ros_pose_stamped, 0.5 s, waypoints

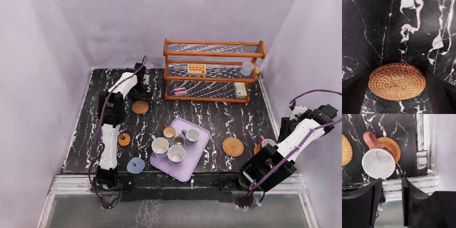R 154 -472 164, 39 -6 -92, -19 -98 -1, 27. L 474 205 15, 20 -4 -98, -20 -98 0, 89. Camera -185 0 942, 52 3 -85, 0 -100 -3
right_pose: {position: {x: 0.1536, y: -0.4720, z: 0.1639}, orientation: {x: 0.975, y: -0.094, z: 0.200, w: 0.014}}
right_gripper: {position: 0.0269}
left_pose: {position: {x: 0.4739, y: 0.2049, z: 0.0151}, orientation: {x: 0.989, y: -0.102, z: 0.102, w: 0.010}}
left_gripper: {position: 0.0889}

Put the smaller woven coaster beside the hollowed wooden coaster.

right_pose: {position: {x: 0.1536, y: -0.4719, z: 0.1641}, orientation: {x: 0.975, y: -0.093, z: 0.201, w: 0.014}}
right_gripper: {position: 0.0276}
left_pose: {position: {x: 0.4594, y: 0.1926, z: 0.0811}, orientation: {x: 0.984, y: -0.136, z: 0.108, w: 0.028}}
left_gripper: {position: 0.0836}
